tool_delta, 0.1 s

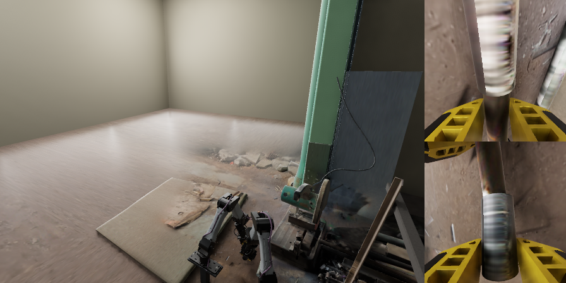R 227 1208 1191, -16 92 37, 82 33 -46, 35. L 266 1229 1313, 43 89 -18, 84 -46 -29, 25. Camera 1262, 0 31 95, 100 0 0

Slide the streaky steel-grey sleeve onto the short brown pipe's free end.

R504498504502505499485 L500500500500500500487
